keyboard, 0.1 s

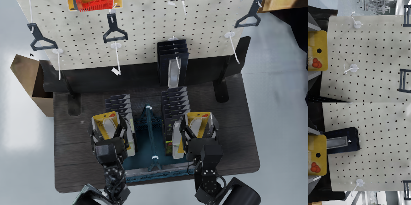R 123 1025 341, -5 13 99, 100 8 4, 64. L -135 1027 337, -20 14 97, 97 -8 21, 64. Camera 1412, 0 94 35, 100 0 0

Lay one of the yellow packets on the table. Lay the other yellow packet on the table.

R> d12 f3 w2 k2 e1 j1 x10 L> a14 f2 s1 k1 q2 l2 x11
